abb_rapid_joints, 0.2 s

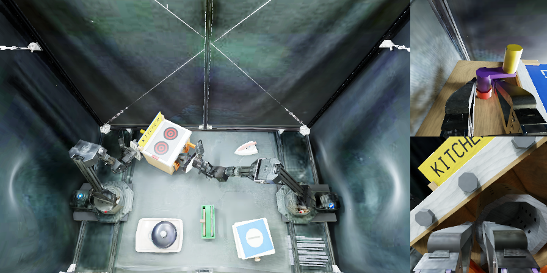R joints -17 40 6 13 -47 30, 217 157 112, 43 90 -2, 70 -35 -62, 8. L joints 75 13 71 -160 74 88, 318 297 87, 80 -57 -18, 16 -10 98, 21. Camera -219 12 1231, 44 -1 -90, 1 -100 1
T_ROB_R: MoveAbsJ [-17.0,39.9,6.3,12.8,-47.3,30.0], vmax, fine, tool0;
T_ROB_R: g_MoveTo 7.6;
T_ROB_L: MoveAbsJ [74.8,13.2,71.5,-159.6,73.6,87.5], vmax, fine, tool0;
T_ROB_L: g_MoveTo 20.9;

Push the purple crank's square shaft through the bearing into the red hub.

T_ROB_R: MoveAbsJ [-16.9,39.7,6.2,12.8,-47.1,29.9], vmax, fine, tool0;
T_ROB_R: g_MoveTo 0.0;
T_ROB_L: MoveAbsJ [73.6,12.9,71.5,-159.7,73.4,88.0], vmax, fine, tool0;
T_ROB_L: g_MoveTo 0.0;
